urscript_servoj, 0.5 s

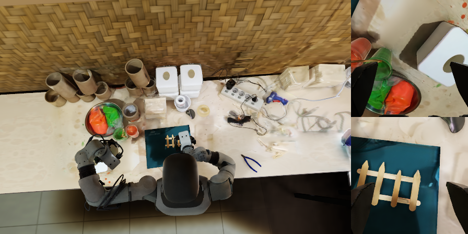R joints -44 -26 48 -33 96 37 -87, 240 -19 85, 64 13 -76, 20 -98 -1, 75. L joints -86 117 -77 12 -16 -66 -88, 163 333 193, -1 0 -100, -67 74 0, 81. Camera 45 23 1089, 30 0 -95, -3 -100 -1
servoj([-0.7608, -0.4561, 0.8372, -0.5681, 1.6763, 0.6404, -1.5231]) # right
rq_move(21) # right
servoj([-1.4932, 2.0499, -1.3496, 0.2012, -0.2729, -1.1484, -1.5358]) # left
rq_move(2) # left

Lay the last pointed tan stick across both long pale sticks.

servoj([-0.7369, -0.5526, 0.8226, -0.7731, 1.4831, 0.7551, -1.3034]) # right
rq_move(0) # right
rq_move(1) # left
